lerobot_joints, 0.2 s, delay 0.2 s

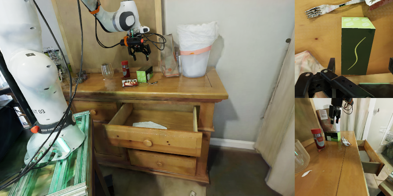R joints 27 7 10 -125 0 145 -10, 484 376 146, 16 18 -97, -75 67 0, 87. Camera 215 -570 368, 25 85 -46, 94 -33 -10
{"j1.pos": 27.0, "j2.pos": 7.3, "j3.pos": 10.4, "j4.pos": -124.5, "j5.pos": 0.1, "j6.pos": 145.5, "j7.pos": -10.5, "grip.pos": 100}

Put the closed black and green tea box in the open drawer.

{"j1.pos": 29.1, "j2.pos": 17.7, "j3.pos": 8.3, "j4.pos": -122.7, "j5.pos": -3.7, "j6.pos": 154.0, "j7.pos": -6.0, "grip.pos": 100}
